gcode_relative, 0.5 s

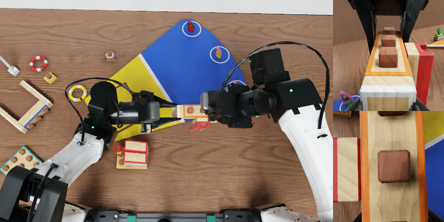R 272 -103 220, 16 54 -83, 98 4 21, 34. L 266 -3 226, 5 -100 -5, -98 -4 -20, 31. Camera 15 40 893, 36 -3 -93, 0 -100 3

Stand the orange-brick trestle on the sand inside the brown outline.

T1 G91 G1 X-0.1 Y0.1 Z-0.2 A0.0 B-0.2 C-0.2 S0.0
T2 G91 G1 X0.4 Y0.1 Z-0.1 A0.0 B-0.1 C0.2 S23.2
